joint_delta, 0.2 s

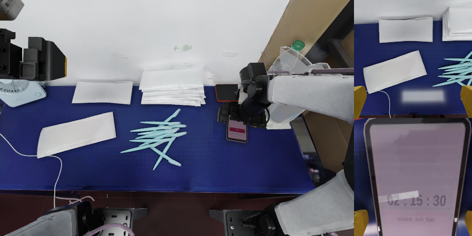R joints 4 103 55 -34 2 13, 324 -212 13, 15 -2 -99, -16 -99 -1, 94. L joints 12 76 99 -85 6 12, 270 272 328, 48 0 -88, -1 -100 -1, 94. Camera 54 2 549, 46 1 -89, 1 -100 -1

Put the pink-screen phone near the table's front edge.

R498506497507499498499
